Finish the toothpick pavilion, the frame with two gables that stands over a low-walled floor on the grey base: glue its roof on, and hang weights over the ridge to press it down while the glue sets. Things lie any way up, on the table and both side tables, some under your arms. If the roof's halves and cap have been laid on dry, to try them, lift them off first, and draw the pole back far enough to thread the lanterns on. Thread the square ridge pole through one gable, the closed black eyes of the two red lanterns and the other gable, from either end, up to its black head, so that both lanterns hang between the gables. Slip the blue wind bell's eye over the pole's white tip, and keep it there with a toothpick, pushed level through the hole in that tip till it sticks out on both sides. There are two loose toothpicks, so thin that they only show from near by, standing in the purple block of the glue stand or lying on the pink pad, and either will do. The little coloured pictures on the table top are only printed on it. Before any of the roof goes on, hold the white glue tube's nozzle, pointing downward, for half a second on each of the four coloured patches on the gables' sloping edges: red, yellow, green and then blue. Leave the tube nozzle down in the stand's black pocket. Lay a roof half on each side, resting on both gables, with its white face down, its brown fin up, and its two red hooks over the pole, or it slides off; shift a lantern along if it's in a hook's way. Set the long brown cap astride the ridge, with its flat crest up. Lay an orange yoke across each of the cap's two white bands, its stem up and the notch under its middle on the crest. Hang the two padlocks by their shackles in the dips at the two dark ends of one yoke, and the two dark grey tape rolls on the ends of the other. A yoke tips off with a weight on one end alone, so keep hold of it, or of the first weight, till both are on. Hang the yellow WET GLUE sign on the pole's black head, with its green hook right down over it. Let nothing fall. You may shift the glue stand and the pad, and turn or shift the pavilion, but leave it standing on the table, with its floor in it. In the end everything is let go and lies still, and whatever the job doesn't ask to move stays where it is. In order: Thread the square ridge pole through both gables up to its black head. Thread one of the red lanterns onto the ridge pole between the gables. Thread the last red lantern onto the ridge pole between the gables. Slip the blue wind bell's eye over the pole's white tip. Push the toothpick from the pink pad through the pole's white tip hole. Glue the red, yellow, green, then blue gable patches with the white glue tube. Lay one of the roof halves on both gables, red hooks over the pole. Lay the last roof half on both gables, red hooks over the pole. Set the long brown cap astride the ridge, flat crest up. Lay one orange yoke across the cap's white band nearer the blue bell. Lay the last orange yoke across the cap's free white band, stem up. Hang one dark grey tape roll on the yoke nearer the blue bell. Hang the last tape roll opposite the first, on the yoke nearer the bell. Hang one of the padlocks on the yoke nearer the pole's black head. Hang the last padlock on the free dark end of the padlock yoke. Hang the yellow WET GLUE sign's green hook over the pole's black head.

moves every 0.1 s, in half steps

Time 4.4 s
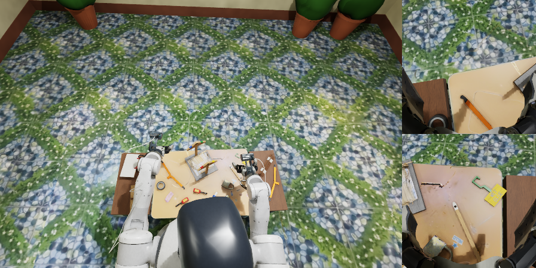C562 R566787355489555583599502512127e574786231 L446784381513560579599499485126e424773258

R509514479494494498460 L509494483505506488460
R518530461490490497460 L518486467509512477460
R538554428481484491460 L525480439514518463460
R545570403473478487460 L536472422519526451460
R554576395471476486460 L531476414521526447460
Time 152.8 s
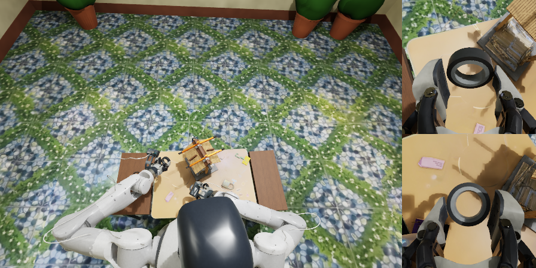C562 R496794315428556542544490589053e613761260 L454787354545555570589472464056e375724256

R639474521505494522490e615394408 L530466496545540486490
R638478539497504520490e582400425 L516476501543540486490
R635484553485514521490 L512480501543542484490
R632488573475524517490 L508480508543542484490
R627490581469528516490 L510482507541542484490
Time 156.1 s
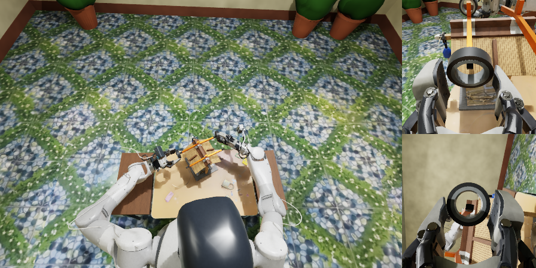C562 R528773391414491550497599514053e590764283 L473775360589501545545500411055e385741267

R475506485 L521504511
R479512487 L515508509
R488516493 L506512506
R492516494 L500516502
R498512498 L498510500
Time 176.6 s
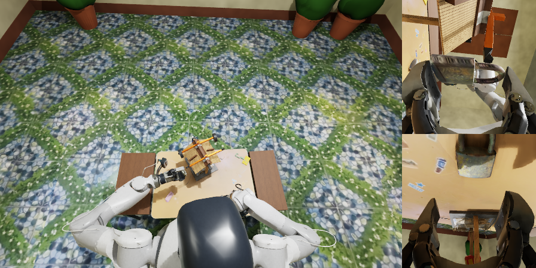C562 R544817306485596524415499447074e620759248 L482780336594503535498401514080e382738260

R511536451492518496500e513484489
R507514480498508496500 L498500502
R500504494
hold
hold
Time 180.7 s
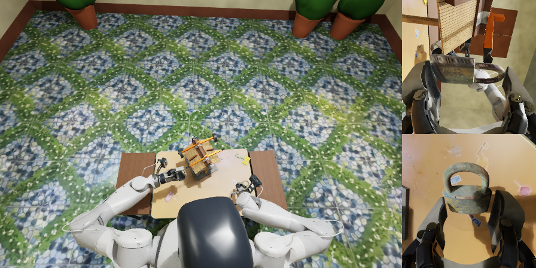C562 R565816323508582557570536438055e628742253 L482780336593503535498401514080e382738260

R489500517504444470490
R499492524508444472490
R503488526509444473490
R514480535511444475490
R520474543511444477490
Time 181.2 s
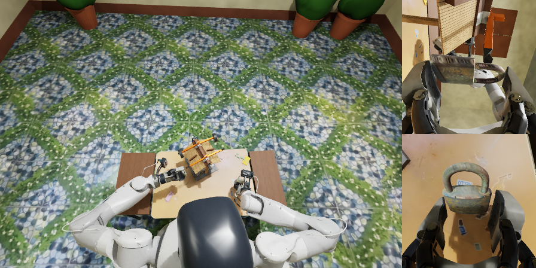C562 R564814330494576565597519487055e631734253 L482780336593503535498401514080e382738260

R533462554515442481490
R540454564517442487490
R554444575518444491490
R558438581518442495490
R557430589522444499490
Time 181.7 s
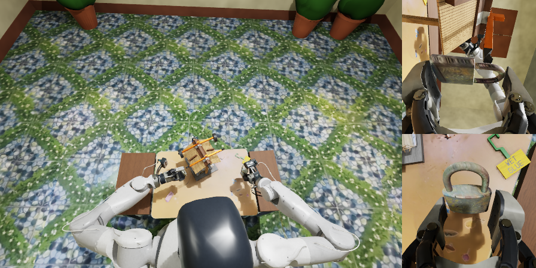C562 R572802345461568562589510544055e634725247 L482780336593503535498401514080e382738260

R551432589524444501490
R525440585524444505490
R504444582527446509490
R470454574527446513490
R450462567527448517490
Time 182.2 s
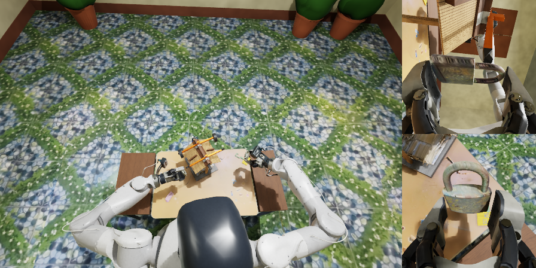C562 R570788363427551546553500585054e629728262 L482780336593503535498401514080e382738260

R413474557527448523490
R393484550527450525490
R388492536523456523490
R396490532521462521490
R429494516511478513490
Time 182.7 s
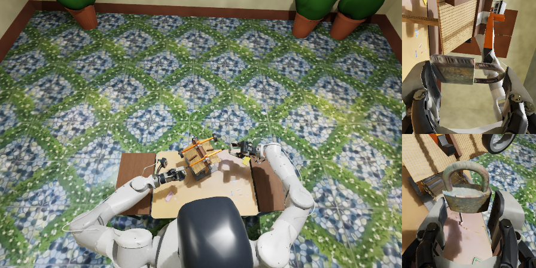C562 R544784372406527520516486598054e611737286 L482780336593503535498401514080e382738260

R456500500502494504490
R486498497
R492496494e502488504
Re498488506
hold
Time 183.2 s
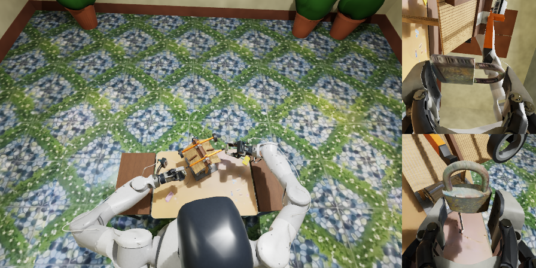C562 R541785372406527519516486598054e609736288 L482780336593503535498401514080e382738260

R498496500
R498496500
R500494500
R498496500
R498496500
R500496500
R500496500
R500496500
R498496500
R498496500
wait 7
R492500496 L506496506502500502490
R484500495 L515494511
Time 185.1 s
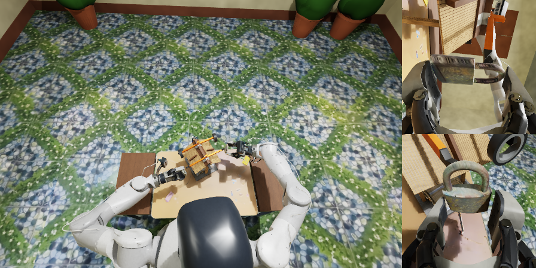C562 R540784372405526519516486598054e610736288 L482780337593504536499401514080e382739260

R475500489 L523494513
R475500487 L527496513
R475502483e504486502 L527500513
R475504483e502484504 L525502513
R485512487 L517508509
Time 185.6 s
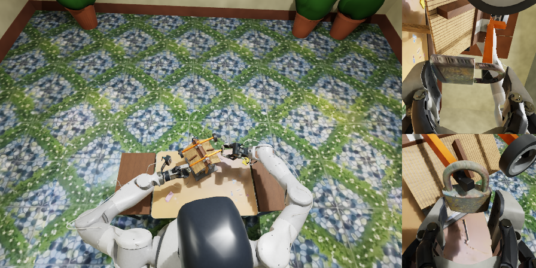C562 R534785369405526519516486598054e611734288 L488779340593503536498401513080e385742263

R494514494 L508512504
R500510498 L502510500
R500508498 L502504500
R500506500
R500506500
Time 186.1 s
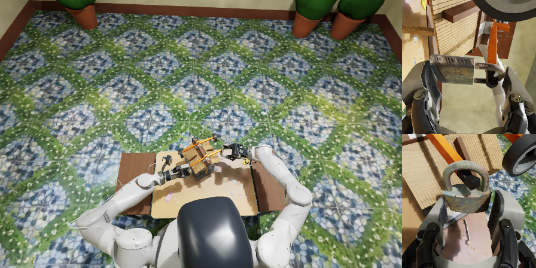C562 R533785369405526519516486598054e610734288 L489781341593503536498401513080e386743263

R500504498
R500504498
R500504498
R500506498
R500506498
R500504498
R502504498
R500504498
R500504498
R500504498
R500504498
R500504498
R500504498
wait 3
R500502500498498500523 L500500500502500500521
R500502500498498500523 L500500500502500500521
R500500502500500500518 L500500500500500500517
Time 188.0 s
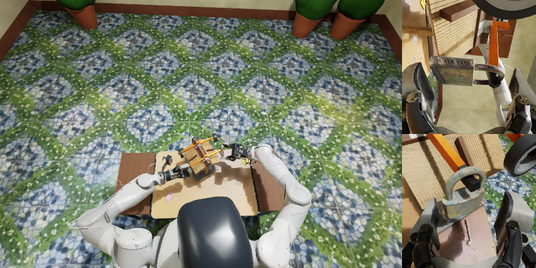C562 R533786369405526518515486598073e610734288 L489780340594503535498401512096e386743263

hold
hold
hold
hold
hold
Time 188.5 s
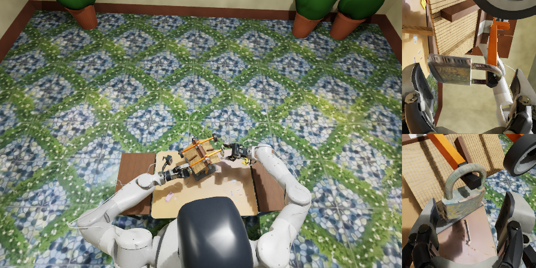C562 R533786369405526518515486598076e610734288 L489781340594503535498401512099e386743263

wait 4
R522496495 L475500491
R542490490 L453500483
R561490489500506496507 L431500476
R567492488500508492507 L424498470
R568518496497520474500 L437500477
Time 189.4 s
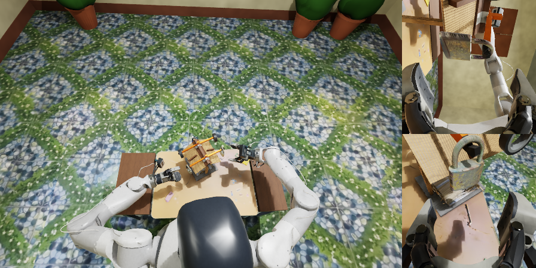C562 R546786367408532523520486597082e617731282 L476780335593503535498401512099e380736258

R564542505494532458500 L455500482
R560548501494534454500 L479500491
R560550501491536452500e530468464 L494500496
R564556503483532451500e513474485
R566560500477528453500
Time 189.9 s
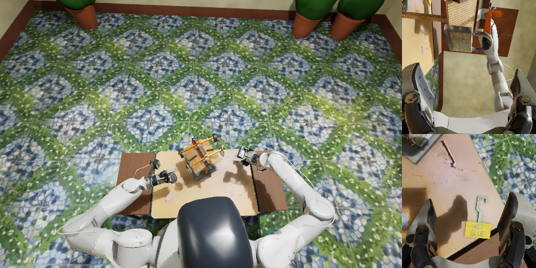C562 R563800368438567541541483590082e625725273 L471780334593503535499401513099e378733256

R572564506468524456500
R572568504458520458500
R571560510460516464500
R569556510462514470500
R550540507473510479500
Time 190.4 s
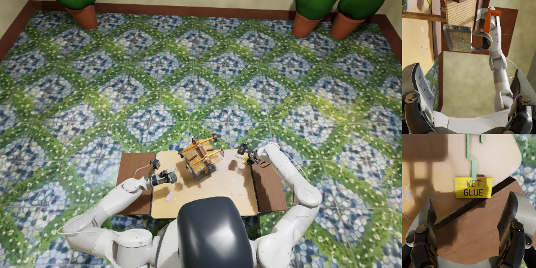C562 R582818368474595519553498585082e615724286 L472780334593503535499401512099e378733256

R532526506483506487500
R516514501492502494500
R504506502
hold
hold
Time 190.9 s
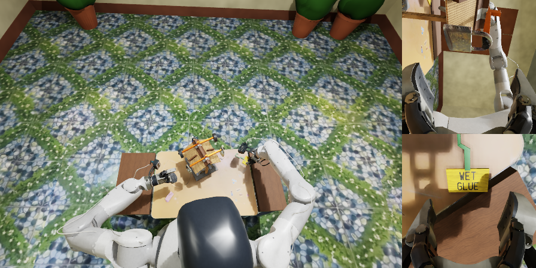C562 R585820369478597514554500584082e611726290 L472780334593503535499401512099e378733256

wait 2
R496512502
R492526504
R488538505
R488544505
R492538504
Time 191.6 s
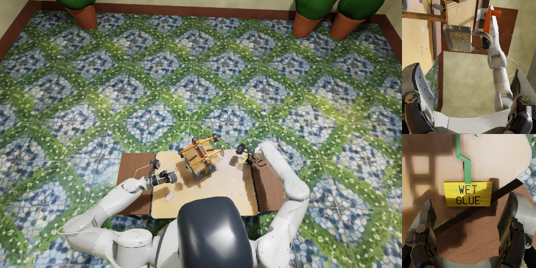C562 R582827370478596514554500584082e607729292 L472780334593503535499401512099e378733256

R494530502
R498514502500500500463
R500504500500500500463
R502500500500500500475
R500500500500500500487
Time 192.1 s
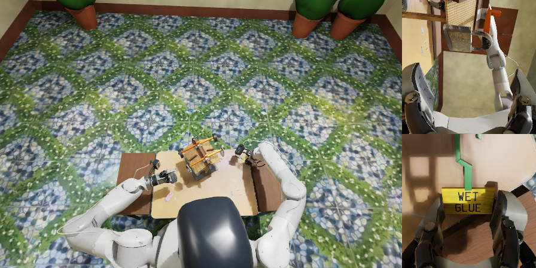C562 R581830370478597514554500584060e605731293 L472780334593503535499401512099e378733256

R500500502500500500487
R502500502502500500487
hold
hold
hold
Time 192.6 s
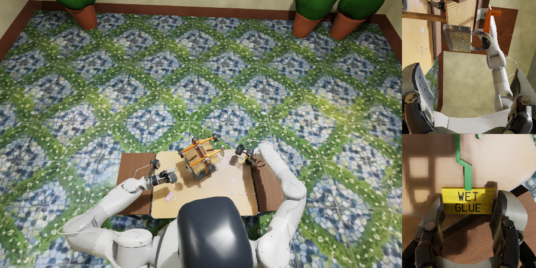C562 R582830370478596515554500584060e606730293 L472780334593503535499401512099e378733256

hold
R500476498
R500454498
R494448472500504504490
R491454444502506508490
R487466401503508514490
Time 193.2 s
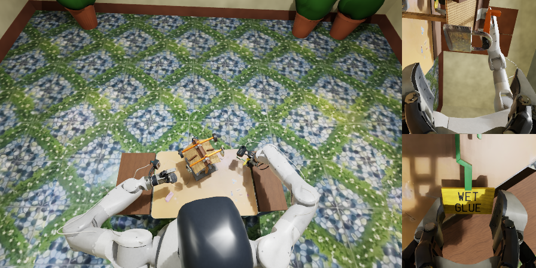C562 R581822361476596516558501582060e616726283 L472780334593503535499401512099e378733256

R479472377505510518490
R459476368515510525490
R441476373526508535490e568510346
R424478384536504542490e548510351
R418482394542504544490
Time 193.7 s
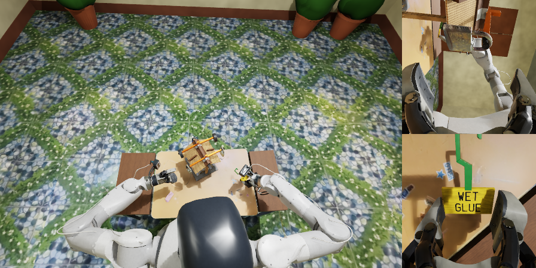C562 R570815334453579540564499577060e633725252 L472780334593503535499401512099e378733256

R413482407544502544490
R415488414544500542490
R414488429544502542490
R412490437542506542490
R405482455540510540490
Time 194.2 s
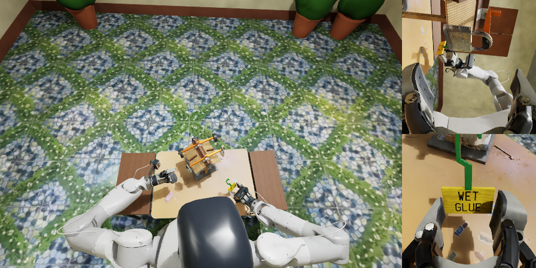C562 R548808319434530569570489571060e633730246 L472780334593503535499401512099e378733256

R400478469540514540490
R394462508534524538490
R392456536524530535490e431616558
R401446557520528529490e430604538
R419452562515528525490
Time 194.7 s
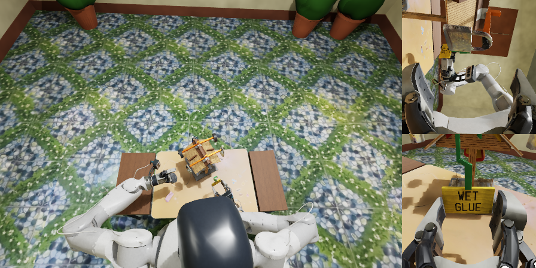C562 R525798324447495585585495552059e620752261 L472780334593503535499401512099e378733256

R449472553509516516490
R470488540504504506490
R493500524
R497498512e496506496
R500500504e500506492
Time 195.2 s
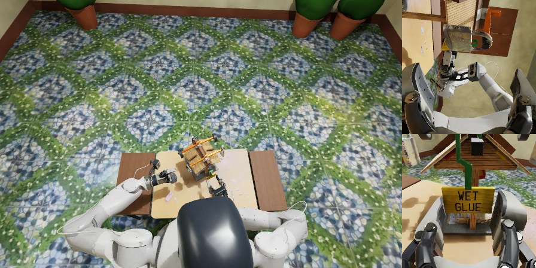C562 R518794332454487588588498547059e613759265 L472780334593503535499401512099e378733256

hold
hold
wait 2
R498500508498502500490
R497500512496502498490
R497498512
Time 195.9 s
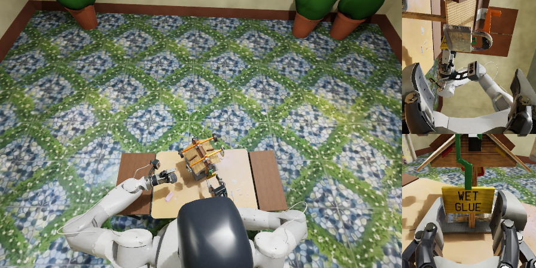C562 R518795333455490588589498546059e613760265 L472780334593503535499401512099e378733256

R495494512
R493496514
R493496514
R493496516e496508496
R493498516e496510494
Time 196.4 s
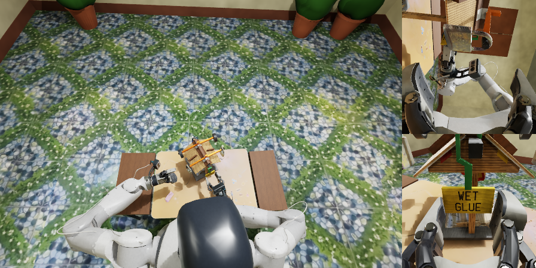C562 R516794337454490588589498546059e612760266 L472780334593503535499401512099e378733256

R497500514
R501502510
R505504510
R506502508
R504506506
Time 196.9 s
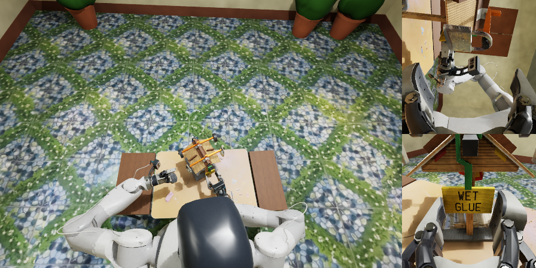C562 R517795338454490588589498546059e612761265 L472780334593503535499401512099e378733256

R502510504
R500508502
R498508500e497510488
R498510500e495512486
R500510500
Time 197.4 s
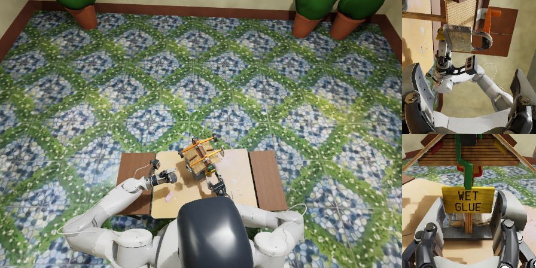C562 R517797339455489588589498546059e611762264 L472780334593503535499401512099e378733256

hold
hold
hold
R500502500500500500522
R500500500500500500522
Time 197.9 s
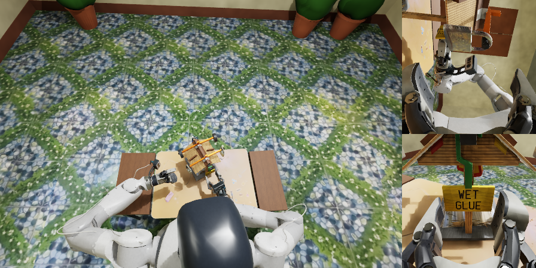C562 R517798339455489588589498545063e611763264 L472780334593503535499401512099e378733256

R500500500500500500517
hold
hold
hold
hold
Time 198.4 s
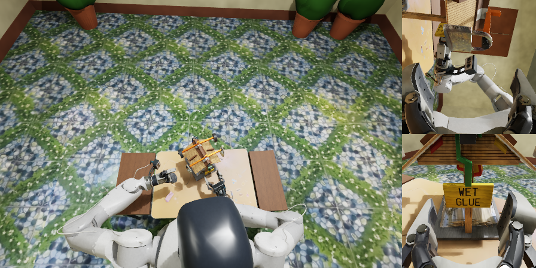C562 R517798339455489588589498545080e611763263 L472780334593503535499401512099e378733256

R509496485
R520494471
R530494454
R533494446
R528496456
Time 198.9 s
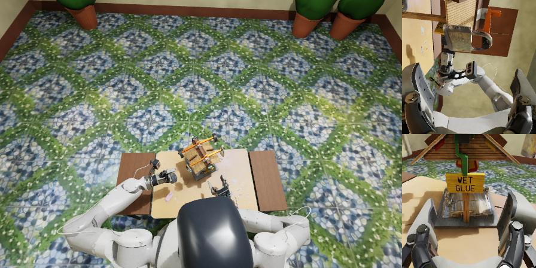C562 R523797331455489589589498545080e616760259 L472780334593503535499401512099e378733256

R518498469
R507496484e509498479
R502498494e505502484
hold
hold
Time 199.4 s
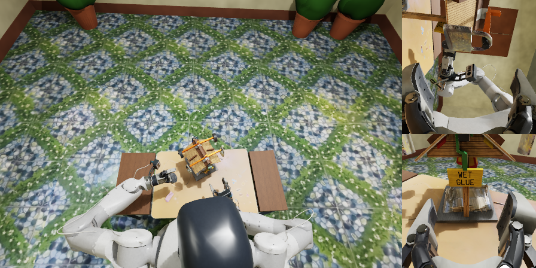C562 R525796328455489588589498545080e618759255 L472780334593503535499401512099e378733256

hold
hold
hold
hold
hold
